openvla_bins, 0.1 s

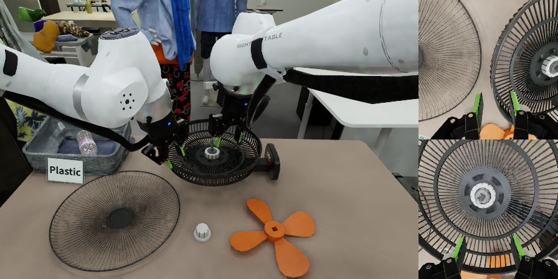R 52 7 750, -15 81 57, 86 -17 47, 69. L -92 50 685, 16 68 71, 63 -63 46, 43. Camera 570, 2 -83 -56

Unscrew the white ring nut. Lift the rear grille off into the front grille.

124 126 131 127 132 128 198 128 128 128 128 128 128 124
